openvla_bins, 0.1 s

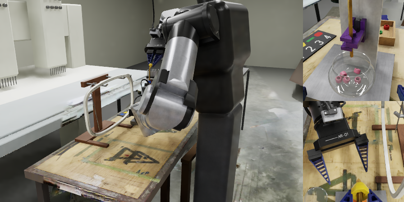R -1 -170 1247, -28 79 -54, -94 -10 34, 16. L -12 44 1209, 4 -9 99, 100 1 -4, 95. Camera 497, 0 -95 -30

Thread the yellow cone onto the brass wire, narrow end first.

127 128 127 138 130 124 34 128 128 128 128 128 128 236
